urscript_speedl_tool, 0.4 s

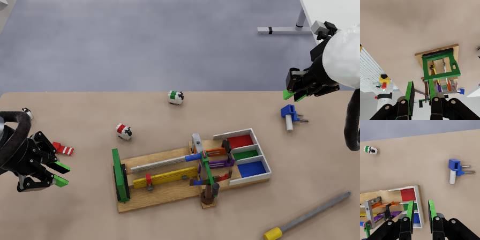R 282 643 586, -35 91 24, 94 35 6, 28. L -259 673 376, 54 84 3, -5 0 100, 28. Camera 836, 0 79 62, 100 0 0

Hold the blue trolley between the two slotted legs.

speedl(in_tool([0.008, 0.222, 0.158, 0.03, 0.04, 0.02]), a=5) # right
rq_move(173) # right
speedl(in_tool([0.000, 0.000, 0.000, 0.00, 0.00, 0.00]), a=5) # left
rq_move(173) # left
